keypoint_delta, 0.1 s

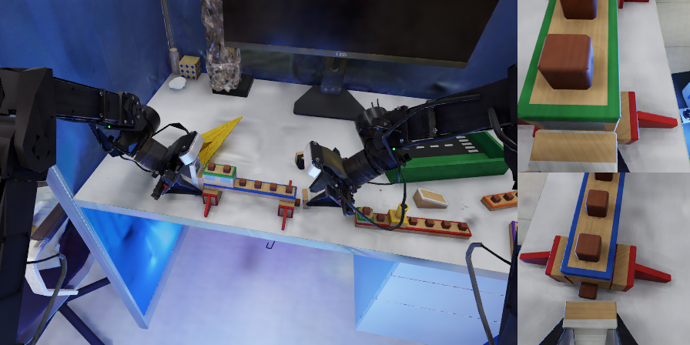R 122 505 437, -69 73 2, 4 0 100, 31. L -113 516 473, 78 61 -14, -18 0 -98, 31. Camera 536, 2 71 71, 100 -3 0

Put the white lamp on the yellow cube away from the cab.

R494500504505503521502505460 L499502500504503530493503469
